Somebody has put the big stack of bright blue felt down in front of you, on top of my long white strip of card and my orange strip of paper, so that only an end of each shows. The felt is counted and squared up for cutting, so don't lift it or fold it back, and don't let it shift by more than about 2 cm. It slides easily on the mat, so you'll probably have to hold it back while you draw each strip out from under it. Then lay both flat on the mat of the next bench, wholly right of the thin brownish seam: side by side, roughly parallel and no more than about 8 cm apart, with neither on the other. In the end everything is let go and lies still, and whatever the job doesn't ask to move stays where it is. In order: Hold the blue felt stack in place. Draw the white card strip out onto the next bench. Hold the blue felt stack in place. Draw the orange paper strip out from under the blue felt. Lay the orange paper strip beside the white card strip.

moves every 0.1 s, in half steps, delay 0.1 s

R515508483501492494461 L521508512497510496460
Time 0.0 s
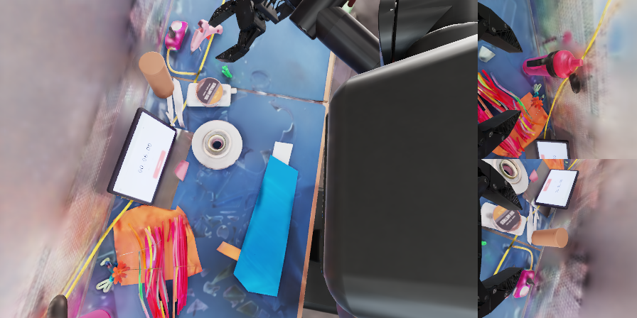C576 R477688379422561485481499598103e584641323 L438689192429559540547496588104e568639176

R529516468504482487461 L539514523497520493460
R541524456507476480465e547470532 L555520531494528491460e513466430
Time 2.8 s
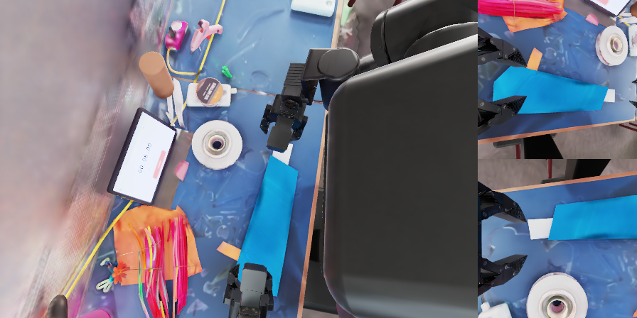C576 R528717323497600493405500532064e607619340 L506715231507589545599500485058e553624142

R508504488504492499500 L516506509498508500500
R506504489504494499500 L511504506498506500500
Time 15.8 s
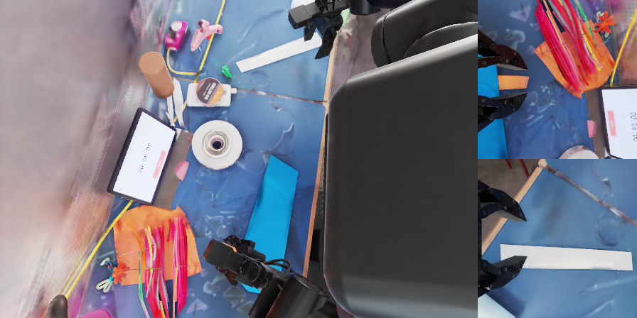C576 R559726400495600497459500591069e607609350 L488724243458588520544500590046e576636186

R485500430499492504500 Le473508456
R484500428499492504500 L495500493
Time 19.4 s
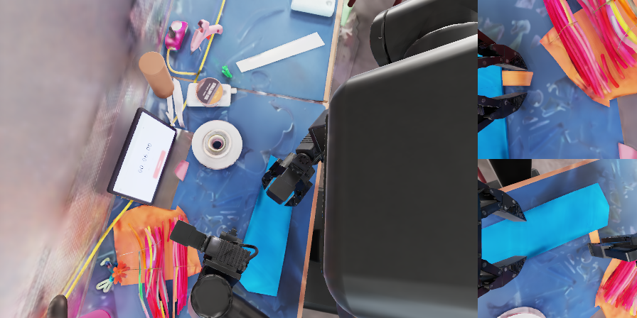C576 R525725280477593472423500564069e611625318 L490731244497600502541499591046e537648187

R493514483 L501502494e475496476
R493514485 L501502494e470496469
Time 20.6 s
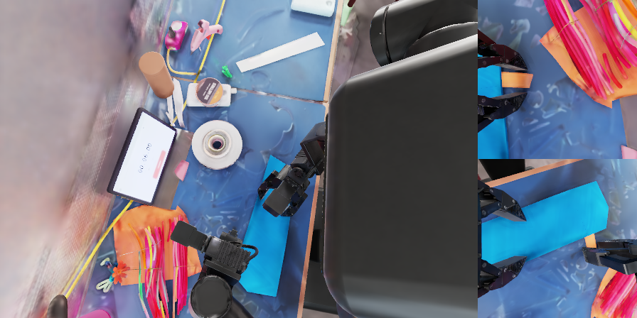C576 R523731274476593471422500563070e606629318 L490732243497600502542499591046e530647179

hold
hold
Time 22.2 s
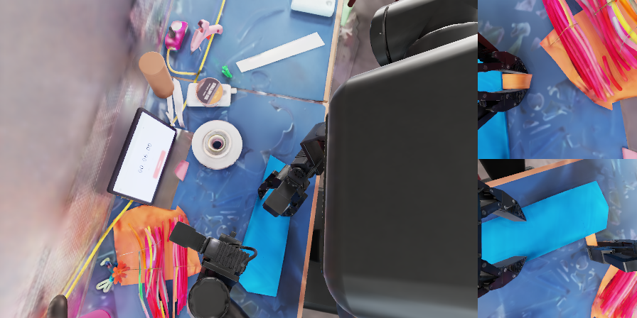C576 R523731274476593472422499563070e606629318 L490732242498600501542500591031e529646178

hold
hold
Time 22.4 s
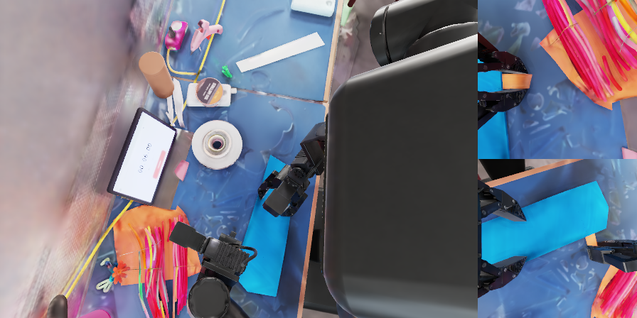C576 R523731274476593472422499563070e606629318 L490732242498600501542500591031e529646178

L500496500500500500508
L498494498
L492494501
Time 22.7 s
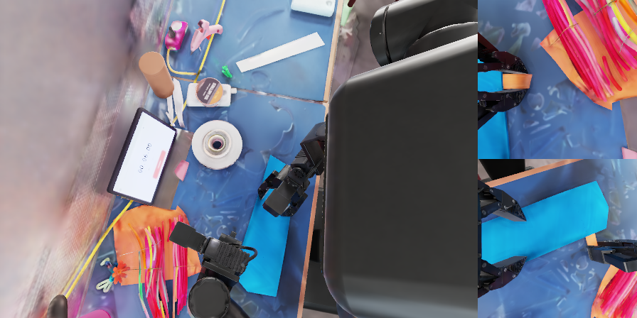C576 R523731274476593472422499563070e606629318 L490731242498600501542500591031e529646178

L489496506
L486498511
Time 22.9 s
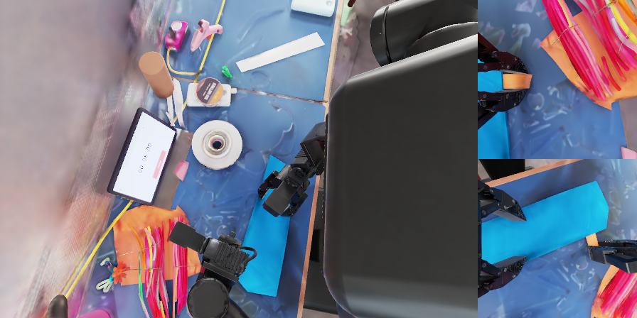C576 R523731274476593472422499563070e606629318 L489731243498600501542500591031e529646178

L484498511e476498500
L485498509e475496499
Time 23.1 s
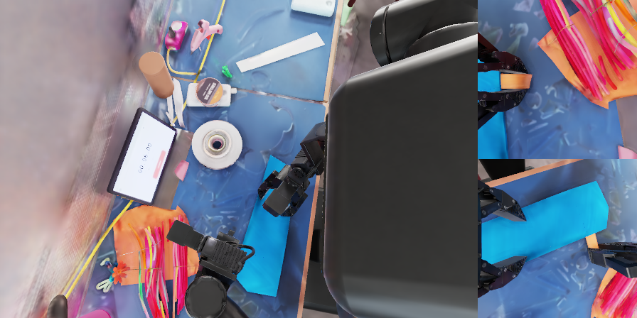C576 R523731274476593472422499563070e606629318 L488731244498600502542499591031e527646179

L488500500
L494500499
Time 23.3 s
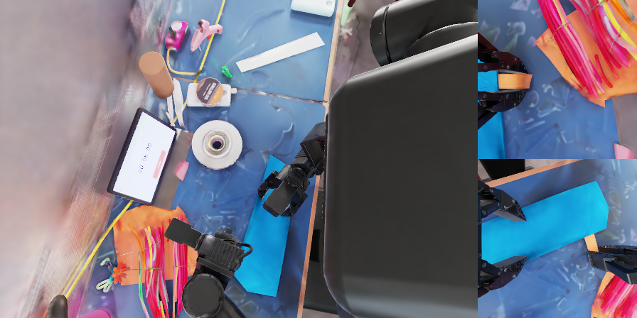C576 R523731274476593472422499563070e606629318 L487730245498600502542499591031e525646179

hold
hold
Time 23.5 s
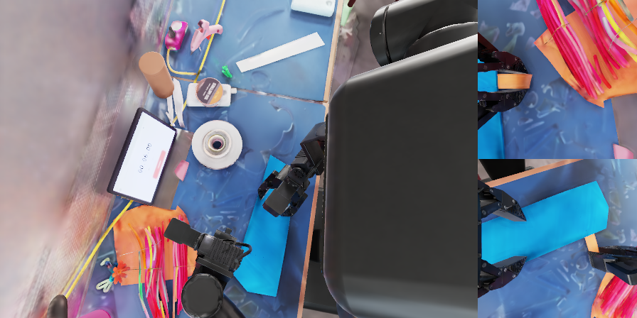C576 R523731274476593472422499563070e606629318 L487730245498600502542500591031e525646179

hold
L485502517500504500500
L470502538500508500500
L460498558500510500500
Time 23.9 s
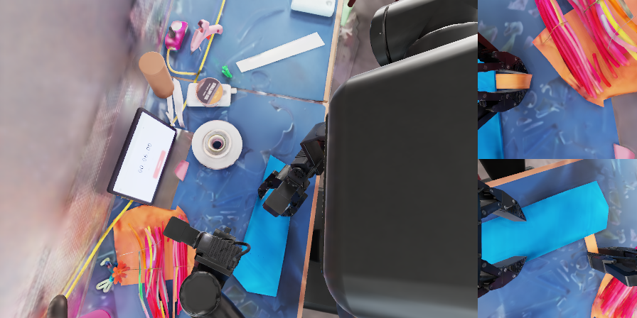C576 R523731274476593472422499563070e606629318 L485731246498600501544500590031e523646181

L459496565500510502500
L462494568500508502500e440488550
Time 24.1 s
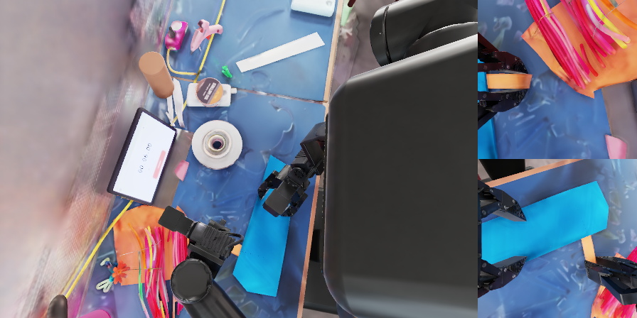C576 R523731274476593472422499563070e606629318 L482731252498600501547500589031e518646186

Re494502513 L464494568500508502500e438484548
Re493502516 L459496565500510502500
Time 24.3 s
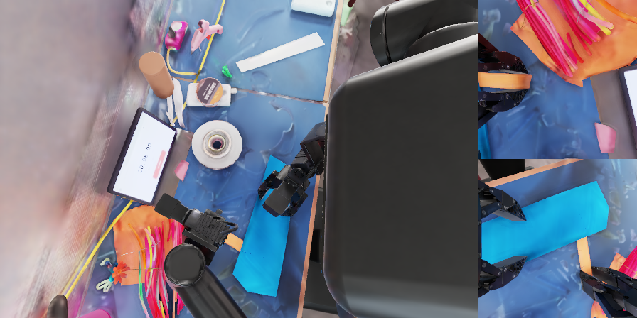C576 R523731274476593472423499563070e606629318 L479731258499600501549500587031e513645192

L461494566500510502500
L464494568500510502500
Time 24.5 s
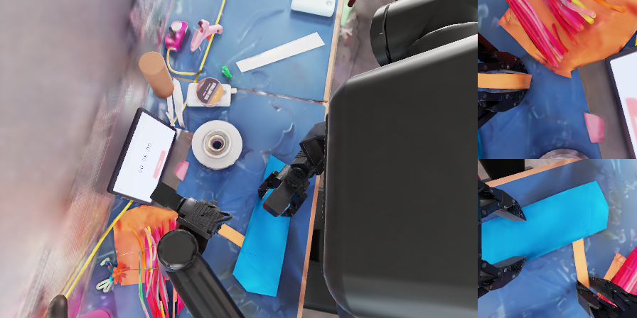C576 R523731274476593472422500563070e605630320 L476731264498600501552500586031e508643197

L466494569500510502500
L470488558500496500500e458472548
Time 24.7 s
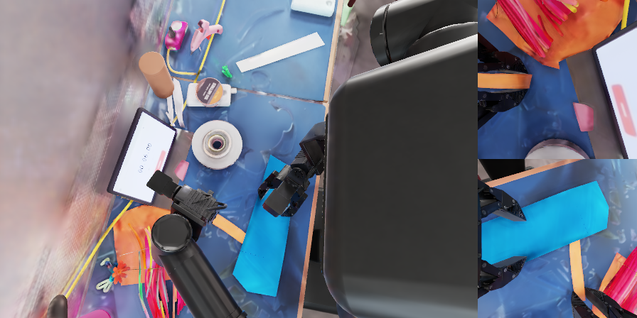C576 R523731274476593472422500563070e605630320 L473731271498600501554500584031e504641203

L477482549500484500500e474480535
R494480511498508500500 L483482528498472502500
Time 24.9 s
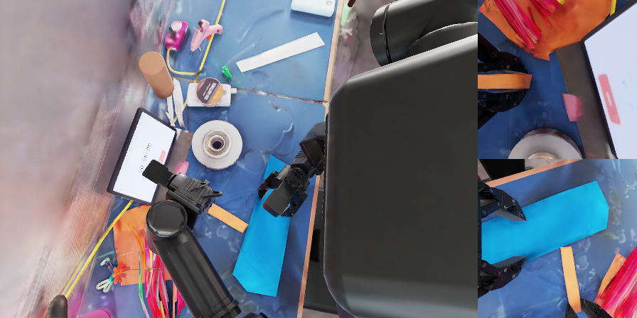C576 R523731274476593472422500563070e605629320 L471730276499600502551499586031e500639208

R490462522496518503500 L496482523500466502500
R479448528495526505500 L508484519502462498500
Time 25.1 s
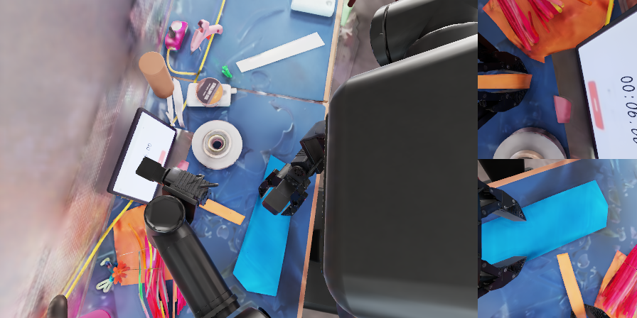C576 R523729276476593472425500566070e606629319 L468728279497600500542501591031e501639210

R475444531495530505500 L512484518502462498500e519510492
R465452531497534507500 L510482519502462500500e515510491
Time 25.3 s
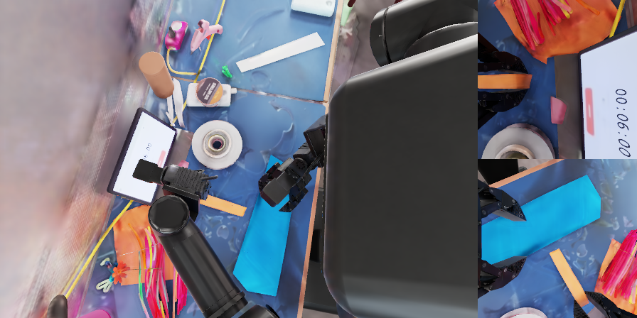C576 R521725279472592473432501573070e609627317 L468726281497600500528500596031e503640210

R459462530497536507500e511494472 L506484511500466500500
R456474525497536507500e501502471 L507484513502464498500
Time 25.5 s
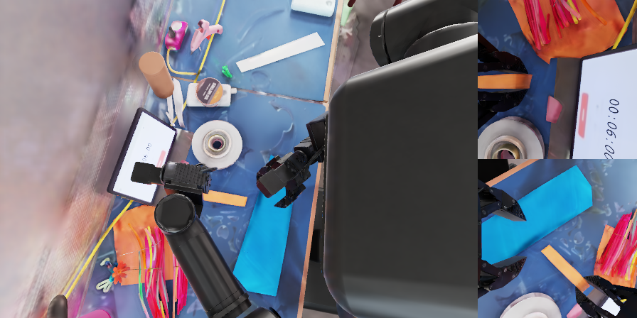C576 R518721282468592476441501581070e611625314 L468724282497600500515501599031e505641209

R449478530500536508500 L509484517502464498500
R448482524498536509500 L509486517502468500500
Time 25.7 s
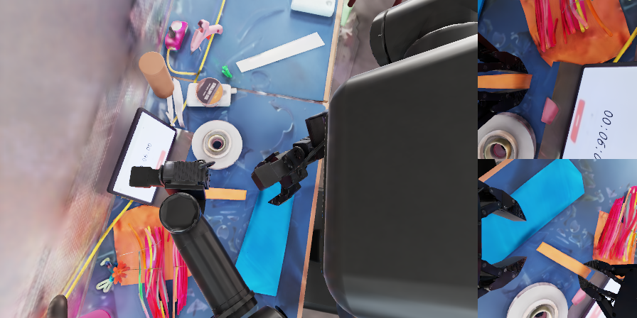C576 R514719285464591480452500588070e611626311 L468723283497600500501500600031e507642210

R448484524498536509500 L509488515500474500500
R451494521499534506500e482516471 L508492509500486500500
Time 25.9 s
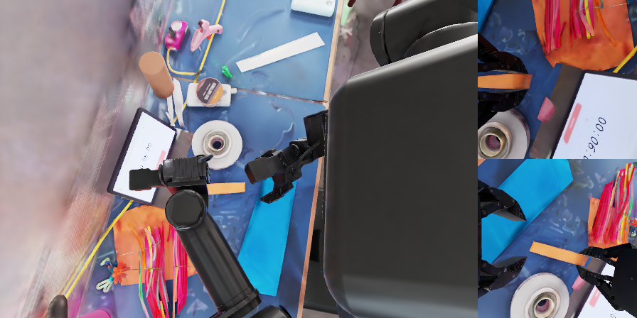C576 R509718287459590484463500593070e610627305 L469721284497600500490500599031e508642210

R454498517499530504500e477520486 L503496506
R464496515501516506500 Le475492486
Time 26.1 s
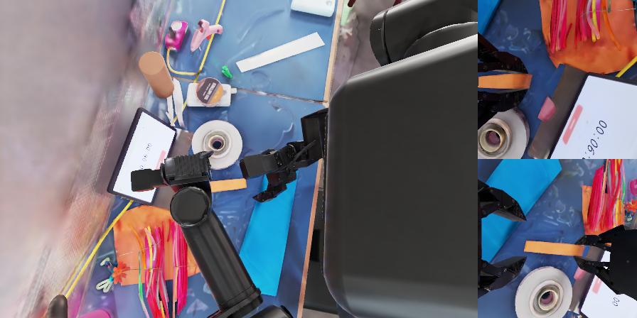C576 R506718288457589488475501597070e609628302 L470721285498600499486500599031e508642210

R471502507501510506500 Le468490484
R478510504500508502500 L489498496
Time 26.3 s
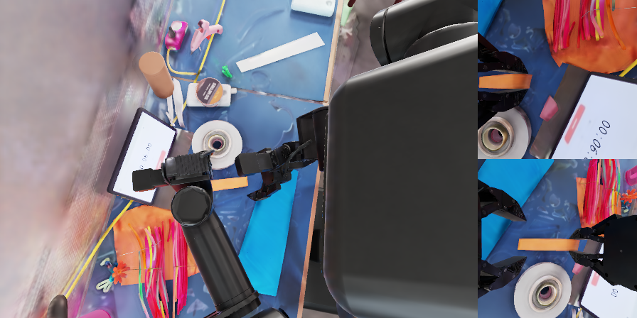C576 R504719289455589491480500598070e607629300 L471721286498600500486500599031e507642209

R478506502498506502500e484514521 L492496500
R478502504501504504500e486514535
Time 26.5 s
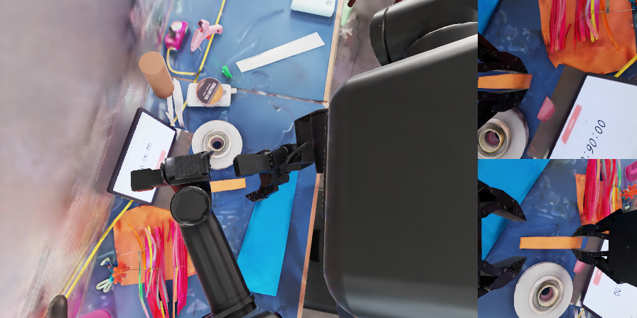C576 R502720289456589491482501598070e606630300 L469721285497600499486500599031e505641208

R481504510503502504500 Le469488485
R482504499 Le462484483
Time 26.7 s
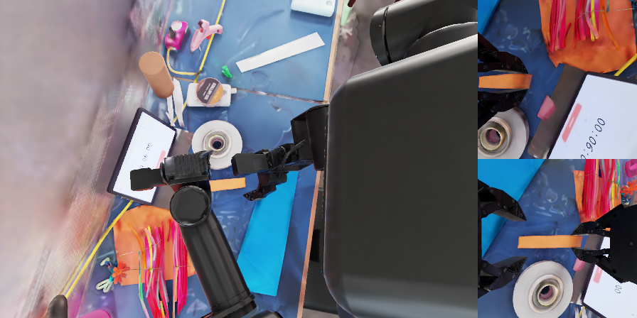C576 R501721290455589492484500599070e605631303 L470721286498600500486500599031e504641208

R484500501 L488500492
R482498501501504504500e489508528 L497500496
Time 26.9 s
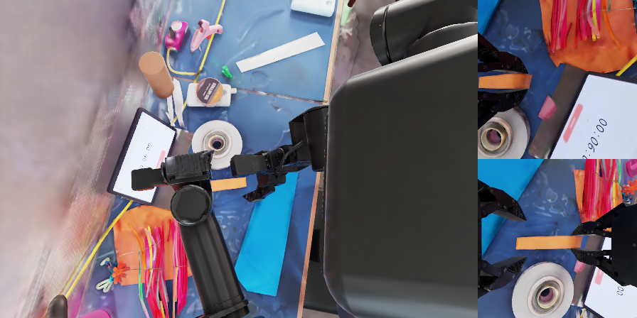C576 R501722289455589492484501599070e604632303 L470721285497600500487500599031e502640207

R482502501e488510535 L504502499
R485500507 L504502499e468484490
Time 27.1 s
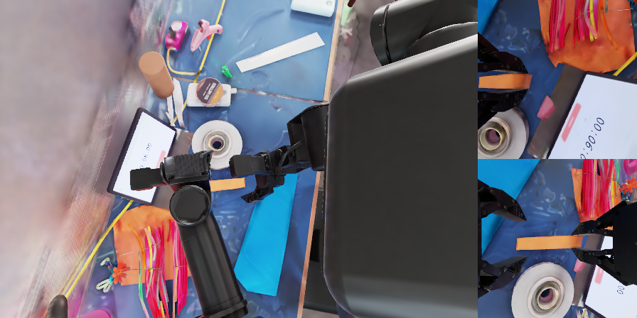C576 R500723289455589493486501599070e603633305 L469720285497600500487500599031e501639207

R488496502 Le470484489
R490494500 L491500494
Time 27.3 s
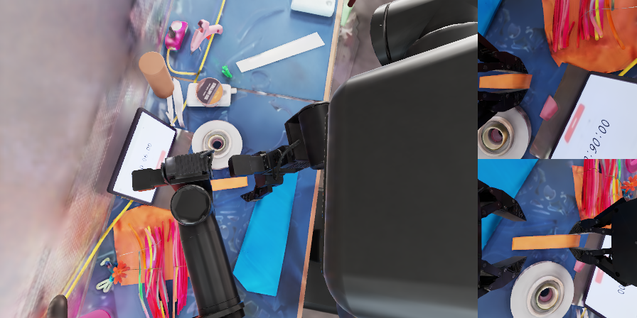C576 R500724290455589493486500599070e602633307 L470721286498600500486500599031e499638206

R490492500
R490492500 L508502500
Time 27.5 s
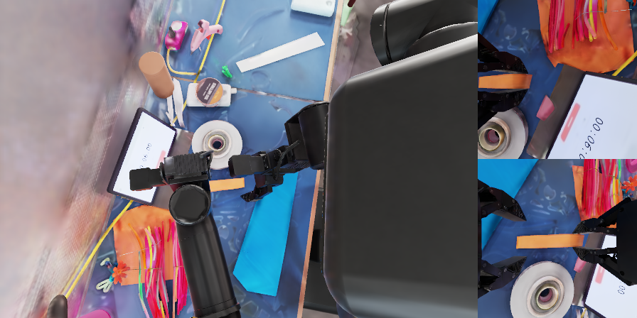C576 R500724290455589493486500599070e602633307 L469720285496600500487500599031e498638206

R490492500 L506502499
R492494500
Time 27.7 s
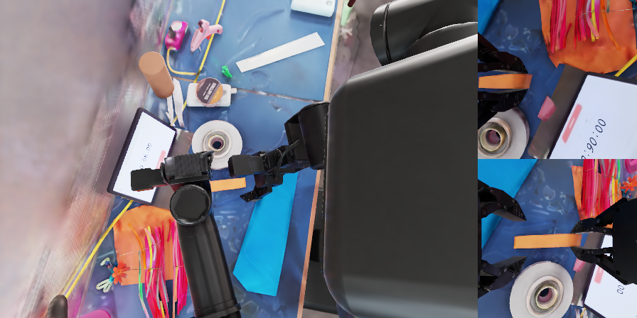C576 R499724290455589493486500599070e602633307 L470721285497600499486500599031e498638206

R494496501
hold
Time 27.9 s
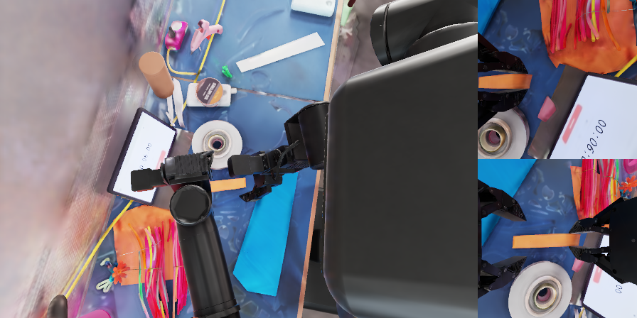C576 R499723289454589493486500599070e602633307 L470721285497600499486500599031e498638206

hold
hold
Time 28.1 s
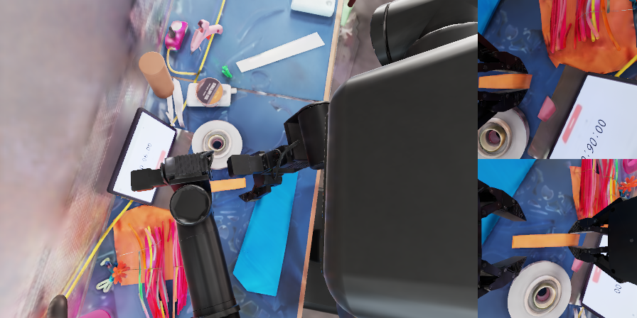C576 R498723290454589493486500599070e602633307 L470721285497600499486500599031e498638206

R486508501500500502476
R476516500501498504476
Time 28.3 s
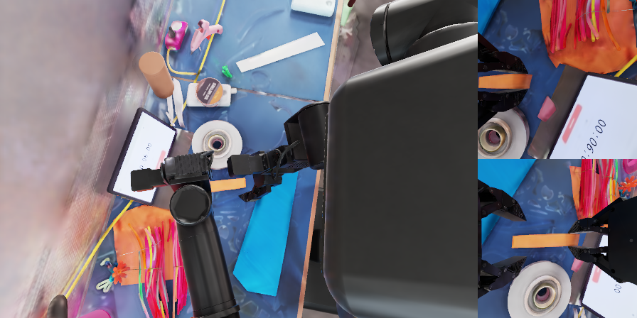C576 R498723290454588493486500599068e602634307 L470721285497600499486500599031e497638206

R480514500499498504481
R484512499498498502492e484510532
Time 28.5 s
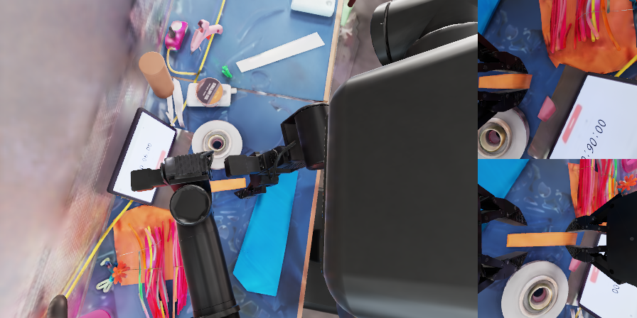C576 R495724290452588493485500599050e600635308 L470721285497600499486500599031e497638206

R486514501e481510538
R483510505503498504500
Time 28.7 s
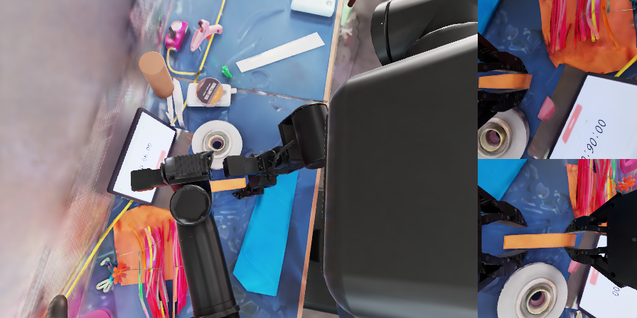C576 R494726289452587492485501599047e599635310 L470721285497600499486500599031e497638206

R486508499
R492510500
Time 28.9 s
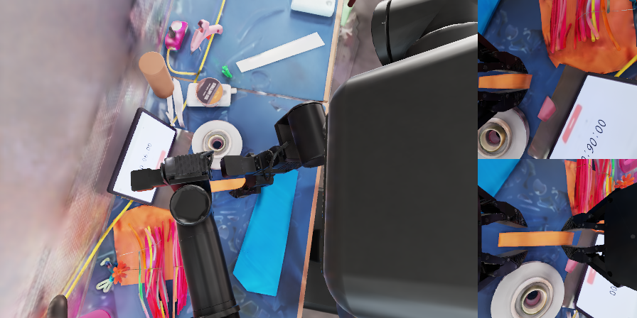C576 R492726290451587492484500599046e597636312 L470721285497600499486500599031e497638206

R490508500500498502500e486506525
R492506500e487504531
